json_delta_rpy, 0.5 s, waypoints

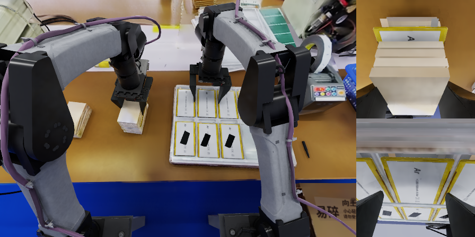R 393 -108 51, -18 2 -98, -8 -100 -1, 80. L 348 135 59, -3 1 -100, -14 -99 0, 56. Camera 54 -1 551, 46 -1 -89, -2 -100 0

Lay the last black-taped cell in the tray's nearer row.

{"right": {"position": {"x": -33.9, "y": 121.9, "z": 52.7}, "rotation": {"roll": -4.2, "pitch": -35.9, "yaw": 0.2}, "grip": 1.00}, "left": {"position": {"x": 15.8, "y": 80.7, "z": 39.0}, "rotation": {"roll": -0.9, "pitch": -3.2, "yaw": 0.4}, "grip": 0.52}}
